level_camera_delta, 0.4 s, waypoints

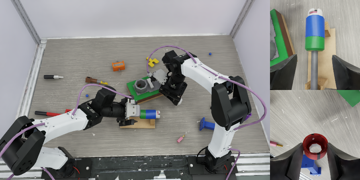R 184 882 472, -10 99 -3, 49 8 87, 41. L -3 854 389, 87 47 14, -1 30 -95, 64. Camera 959, -1 86 51, 100 1 0

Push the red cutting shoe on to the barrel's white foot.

R504523483490497495489 L500500500500500500501
